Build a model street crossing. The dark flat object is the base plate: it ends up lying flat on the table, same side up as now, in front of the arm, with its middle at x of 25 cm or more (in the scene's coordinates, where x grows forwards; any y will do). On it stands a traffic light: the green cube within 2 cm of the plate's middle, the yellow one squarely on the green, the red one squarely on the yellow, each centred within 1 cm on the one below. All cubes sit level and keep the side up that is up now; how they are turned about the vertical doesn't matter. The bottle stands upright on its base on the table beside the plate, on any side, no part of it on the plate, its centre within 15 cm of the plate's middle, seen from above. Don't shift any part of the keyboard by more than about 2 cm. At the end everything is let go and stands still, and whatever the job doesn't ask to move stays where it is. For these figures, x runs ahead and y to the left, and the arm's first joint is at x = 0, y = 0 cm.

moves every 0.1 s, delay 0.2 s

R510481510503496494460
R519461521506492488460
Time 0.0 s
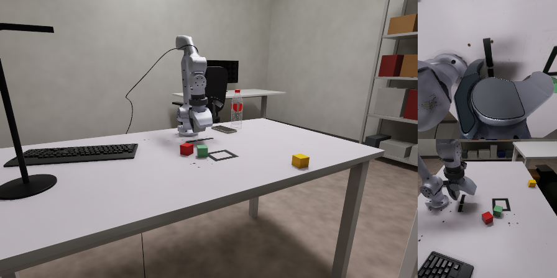C516 R489574528504599509537507407102

R525455522504491485473
R527458524504491485492
R529461527505491485500
R530462528505490485500
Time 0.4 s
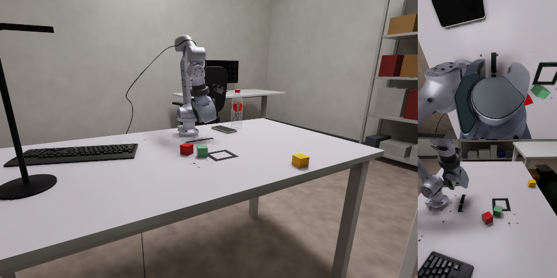C516 R499558539521595521550508414062

R517478516502494491500
R504493503500498498500
hold
hold
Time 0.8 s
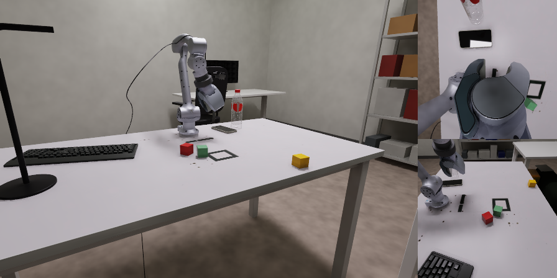C516 R506548547531591528558505418062

hold
R502499499
R507496499499499499500
R514492500499498498500
R521487503499497497500
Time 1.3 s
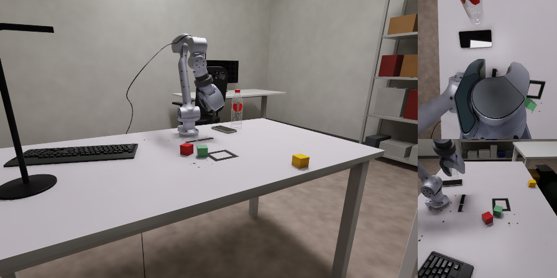C516 R507548547532591528558505419062

R526483508500496496500
R530479514501495494500
R533476520502494493500
R533473528503493493500
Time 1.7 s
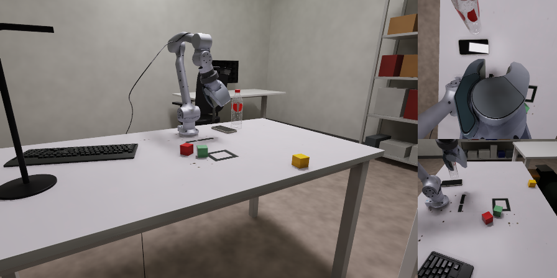C516 R517541550536589529560502420062

R531471536505492494500
R527469543506491494500
R522469546507490495500
R515470547508490495500
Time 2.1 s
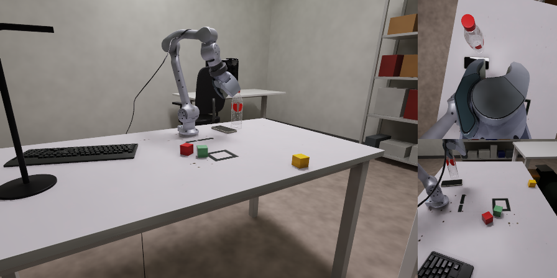C516 R530529563540583539566502425062

R509473544508491497500
R503477539507492498500
R501482530506494498500
R500489518503497499500
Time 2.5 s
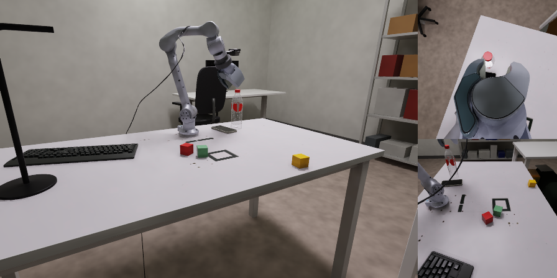C516 R534518581538576552575508434062

R500495507
R500498502
hold
hold
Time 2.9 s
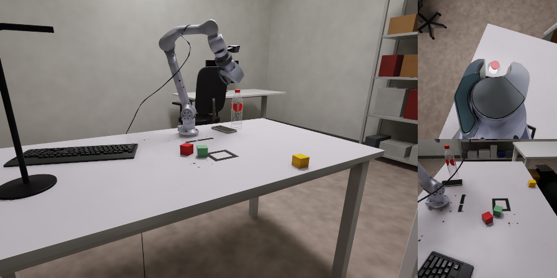C516 R534516585537574556577509436062

hold
R503504500
R508515503
R510531506
R509539508
R506538508
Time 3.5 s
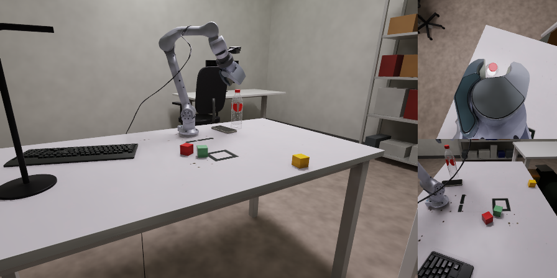C516 R538520586540573555576507436062

R502528506
R498515503
R497506501
R498504500
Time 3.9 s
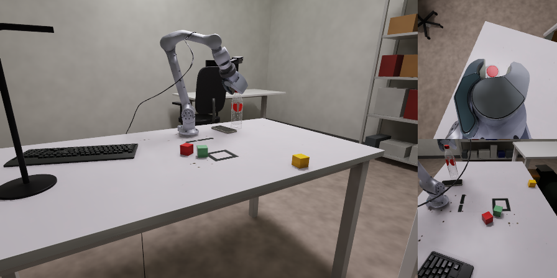C516 R540530589539574555577508436062

R498504500
R498503500
R498503500
R499503500
R499502500
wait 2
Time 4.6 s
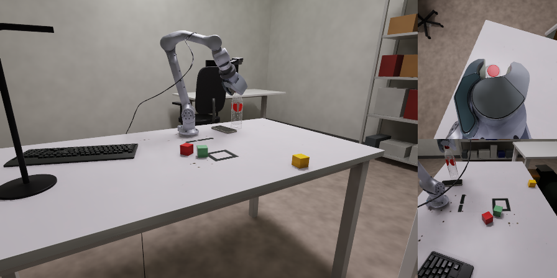C516 R539531589538574555577508436062

hold
R502500498500499500478
R504500496500499500478
R505499497500500499460
R504497499500501499460
